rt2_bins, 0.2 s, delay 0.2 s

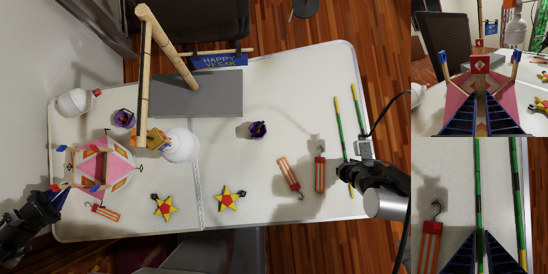R 302 -505 29, 42 4 -90, 11 -99 0, 17. L 215 380 212, 70 -72 -4, -72 -70 -4, 14. Camera 284 -201 903, 11 19 -98, 0 -98 -19

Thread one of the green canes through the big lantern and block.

0 129 128 127 128 128 128 215 128 128 128 128 128 128 255
